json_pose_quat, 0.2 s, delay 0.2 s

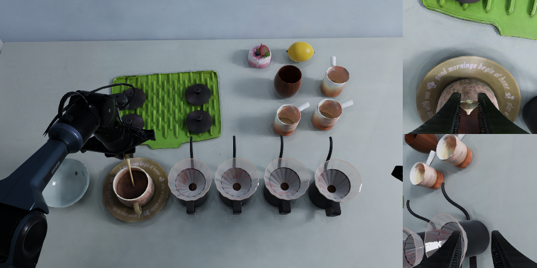R 253 -362 183, 56 33 -76, -20 -84 -51, 27. L 317 234 110, 3 -1 -100, 20 -98 1, 17. Camera -1 6 862, 44 6 -90, 5 -100 -4
{"right": {"position": [0.253, -0.362, 0.183], "rotation": [0.227, -0.923, 0.171, -0.261], "gripper": 0.027}, "left": {"position": [0.317, 0.234, 0.110], "rotation": [0.005, 0.995, 0.102, 0.012], "gripper": 0.017}}

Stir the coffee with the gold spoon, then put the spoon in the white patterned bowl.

{"right": {"gripper": 0.028}, "left": {"position": [0.299, 0.230, 0.142], "rotation": [0.001, 0.980, 0.068, 0.186], "gripper": 0.000}}
